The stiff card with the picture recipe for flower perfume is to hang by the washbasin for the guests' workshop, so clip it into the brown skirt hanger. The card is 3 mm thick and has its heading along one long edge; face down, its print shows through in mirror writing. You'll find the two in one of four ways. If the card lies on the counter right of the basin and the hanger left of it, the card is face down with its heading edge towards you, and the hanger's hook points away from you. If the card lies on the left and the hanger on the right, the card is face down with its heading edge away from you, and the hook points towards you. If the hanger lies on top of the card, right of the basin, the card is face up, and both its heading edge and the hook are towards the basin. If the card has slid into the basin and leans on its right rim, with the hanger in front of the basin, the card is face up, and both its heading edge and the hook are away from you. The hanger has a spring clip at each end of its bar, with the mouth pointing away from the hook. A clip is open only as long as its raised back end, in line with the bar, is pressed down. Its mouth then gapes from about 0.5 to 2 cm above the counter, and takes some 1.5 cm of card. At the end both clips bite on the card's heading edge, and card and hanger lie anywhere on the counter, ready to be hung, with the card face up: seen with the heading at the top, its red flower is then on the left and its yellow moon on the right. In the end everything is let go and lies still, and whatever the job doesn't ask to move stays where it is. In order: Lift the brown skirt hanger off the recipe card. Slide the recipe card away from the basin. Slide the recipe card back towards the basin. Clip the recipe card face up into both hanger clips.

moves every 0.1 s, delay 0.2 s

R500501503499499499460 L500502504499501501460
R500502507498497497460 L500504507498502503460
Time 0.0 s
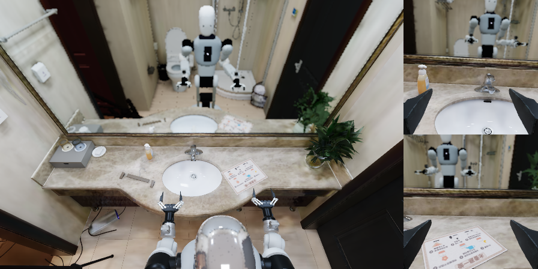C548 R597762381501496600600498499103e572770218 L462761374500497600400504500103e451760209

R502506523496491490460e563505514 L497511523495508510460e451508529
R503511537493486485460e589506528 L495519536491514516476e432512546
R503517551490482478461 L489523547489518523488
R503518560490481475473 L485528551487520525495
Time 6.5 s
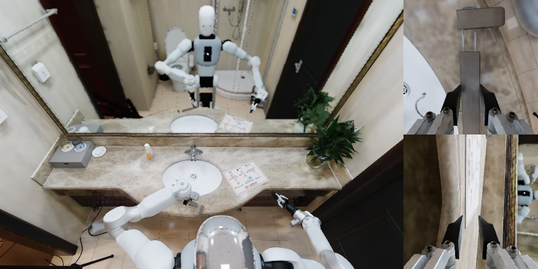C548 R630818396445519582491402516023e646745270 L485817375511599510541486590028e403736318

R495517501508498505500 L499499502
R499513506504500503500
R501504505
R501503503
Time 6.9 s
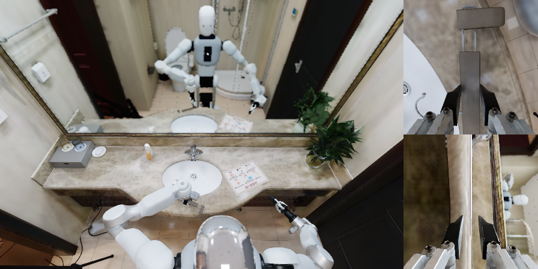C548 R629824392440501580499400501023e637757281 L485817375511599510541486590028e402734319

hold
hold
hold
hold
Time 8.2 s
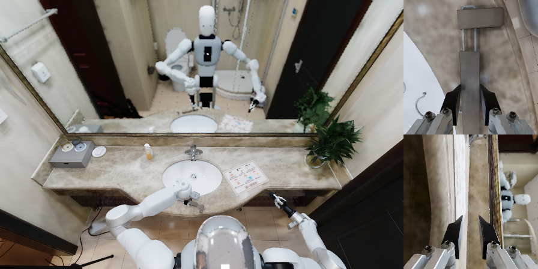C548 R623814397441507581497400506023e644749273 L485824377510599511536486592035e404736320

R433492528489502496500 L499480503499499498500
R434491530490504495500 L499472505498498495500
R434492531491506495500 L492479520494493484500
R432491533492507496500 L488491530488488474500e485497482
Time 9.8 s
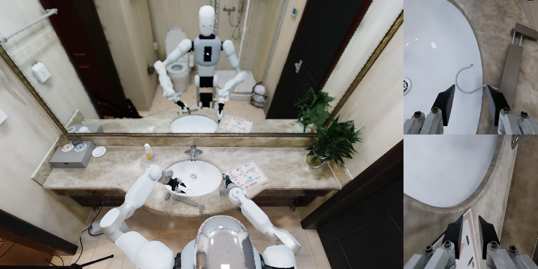C548 R547821434484557581489418556023e612772299 L477814396563578497504500600046e401737315

R502505500
R502504499
R502504498
R502504498
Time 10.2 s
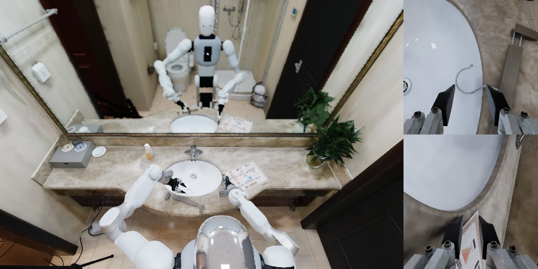C548 R547824434484557581490418556023e610773297 L477814396562578497504500600046e401736316

R502504498
R502504498
R502504498
R502504498
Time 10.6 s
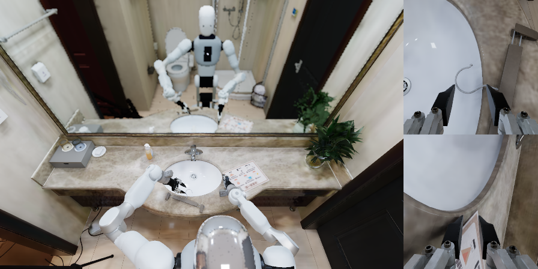C548 R547824434484557581490418556023e610773298 L477814396562578497504500600046e401736316

R503503500499502499500
R505503501
R512503508499503500500
R520503515499505500500
R530503520499508500500e490503506
R534503522500509500500e488503507
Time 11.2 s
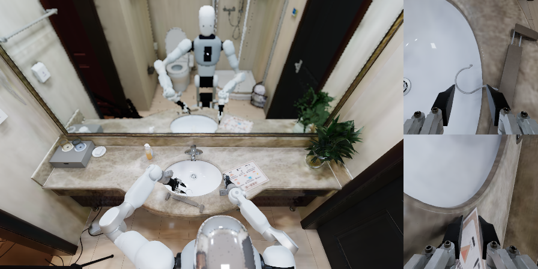C548 R549824436487557581492418556022e609774299 L477814396562578497504500600046e401736316

R535503522500509500500
R536503521499509500500
R538503520499509500500
R538503519499509500500
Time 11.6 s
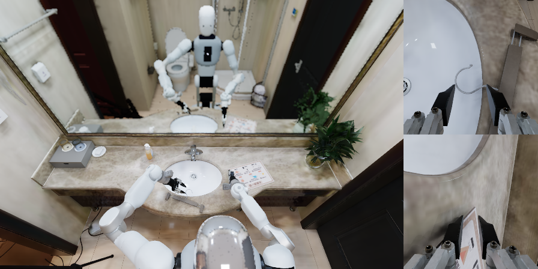C548 R561824445496557582498418557022e605774302 L477814396562578497504500600046e401736316

R539503517499509500500e491500509
R539503515499509500500e490500509
R539503513499509500500
R540503512499509500500
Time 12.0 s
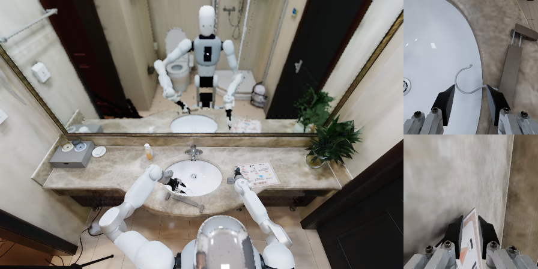C548 R576824453506557582505418557022e603773306 L477814396562578497504500600046e401736316

R541503511499509500500
R541503510499509500500
R541503508499509500500
R542503506499509500500
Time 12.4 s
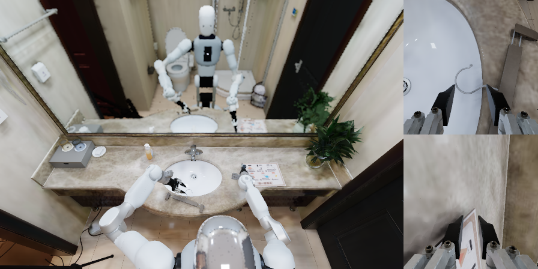C548 R591824459515557581511418556022e602771310 L477814396562578497504500600046e401736316

R543503504500510500500e495498508
R544503503500510500500e495498508
R536504502499508501500
R533503500499507501500
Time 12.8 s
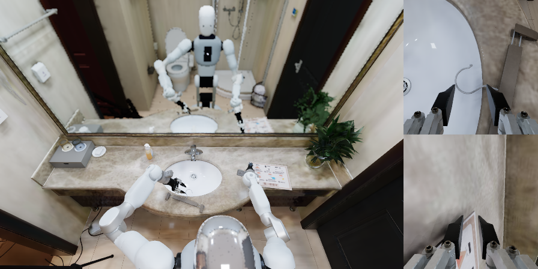C548 R607824463525557578517418554022e601769314 L477814396562578497504500600046e401736316

R522503499499505501500
R515503498
R507503498
R505503497
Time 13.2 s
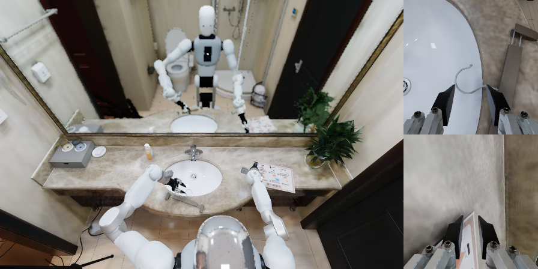C548 R617824464530557576522418553022e601768316 L477814396562578497504500600046e401736316

R504503497
R504503498
R503503498
R503503498
R503503498
R503503498
R502498498
R502492498
R505482493503498499500
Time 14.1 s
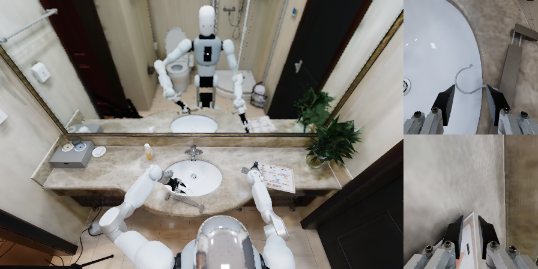C548 R617824464530557576523418553022e601768316 L477814396562578497504500600046e401736316

R508473489507494498500
R523477470514488498500
R535482455519483498500e539511421
R549496438518484496500e540503415
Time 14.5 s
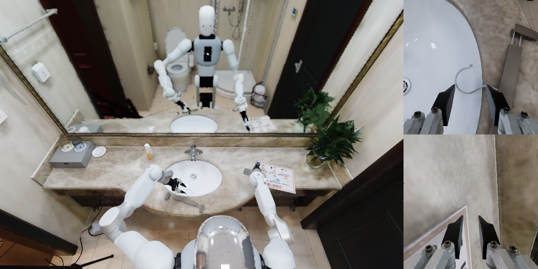C548 R619817461525552582519414548023e607769307 L477814396562578497504500600046e401736316

R550497435518485497500
R549499434516487497500
R552503434514490497500
R550508436512492497500
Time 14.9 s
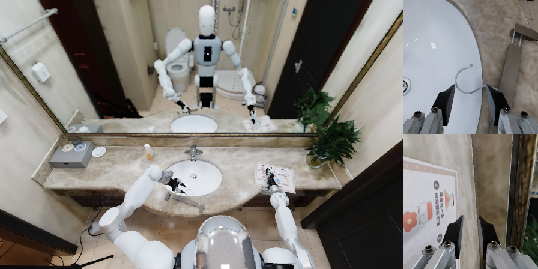C548 R634811440503525597508403524023e623770280 L477814396562578497504500600046e401736316

R551511437510494497500
R550514439507497497500
R550515440506499497500
R542521450504501498500
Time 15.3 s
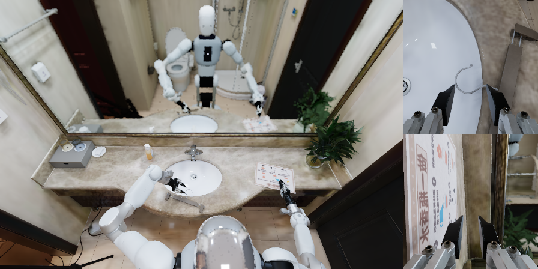C548 R653812415491506599503400506023e631764266 L477814396562578497504500600046e401736316

R537529459502503498500
R520526479
R510523495
R502509504
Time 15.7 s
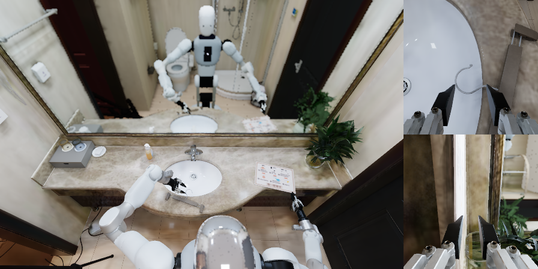C548 R670821396492501600500400501023e632763266 L477814396562578497504500600046e401736316

R501501504
R499496503
R498497503
R498497503
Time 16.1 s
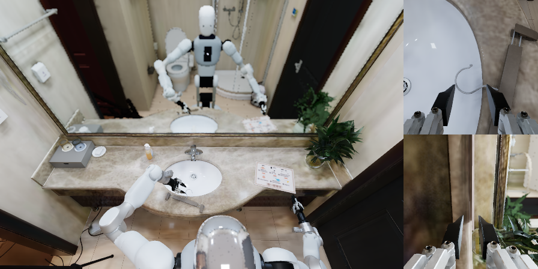C548 R672826396493501600500400501023e630764271 L477814396562578497504500600046e401736316

R498497503
R498497502
R499498501
hold
hold
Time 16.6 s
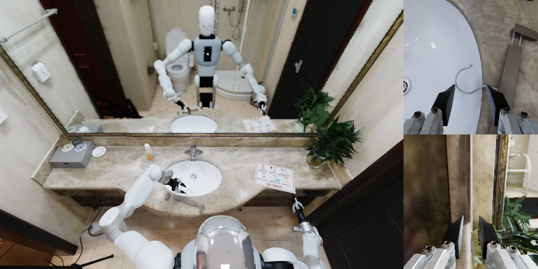C548 R671825396493500600500400500023e630765271 L477814396562578497504500600046e401736316

hold
R501500508
R501500516
R500498523
R500499524
R500499515500500500477
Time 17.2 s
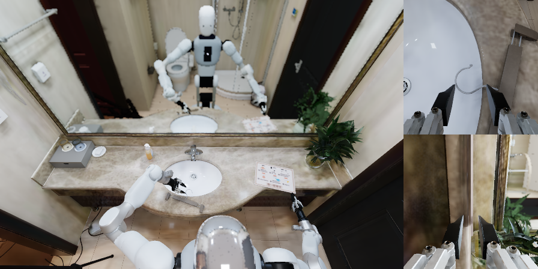C548 R671825400493501600500400501023e630765275 L477814396562578497504500600046e401736316

R500499506500500500477
R500501501500500500486
hold
hold
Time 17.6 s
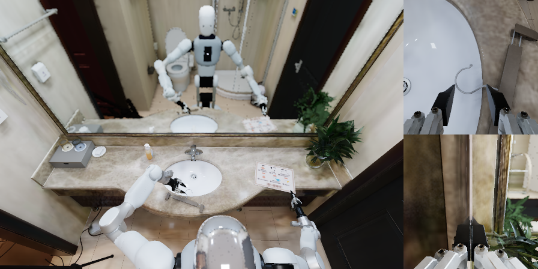C548 R671825405493500600500400500003e629765280 L477814396562578497504500600046e401736316

hold
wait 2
R499498500
R499495500
R493493496500502500497
